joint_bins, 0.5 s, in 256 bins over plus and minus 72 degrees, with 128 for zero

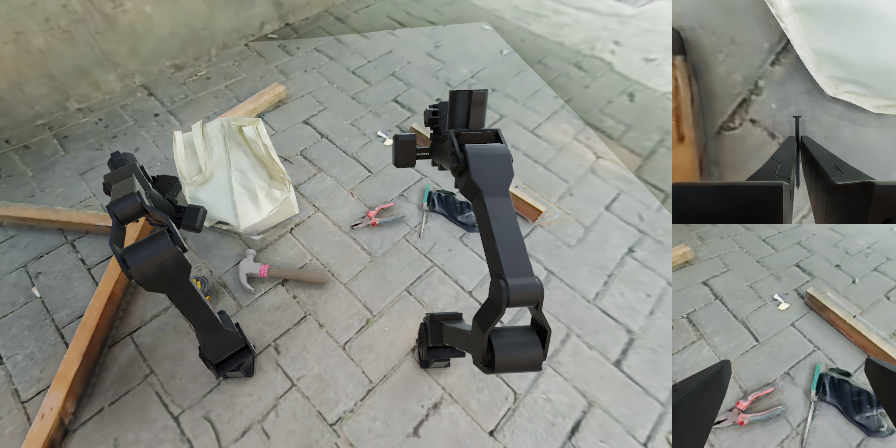R joints 0 69 75 -45 0 -1, 351 -211 282, 78 0 -63, 1 -100 2, 86. L joints 32 105 72 -46 9 44, 332 385 54, 25 -3 -97, -22 -98 -3, 2. Camera -172 18 827, 53 -3 -85, -5 -100 1

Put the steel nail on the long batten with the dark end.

128 128 128 128 128 128 255 142 146 171 100 130 133 0
